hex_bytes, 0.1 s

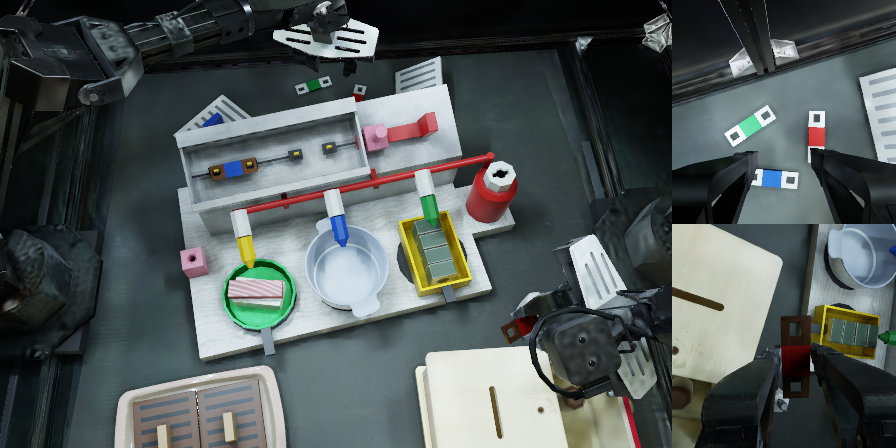R 195 603 157, -56 82 10, -37 -35 86, 20. L -23 719 614, 9 94 32, 97 -1 -24, 40. Camera 805, -2 91 42, 100 2 0

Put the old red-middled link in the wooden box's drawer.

7C37457CA83B8427ECFFF7EF7F78147FE7E47E95CB
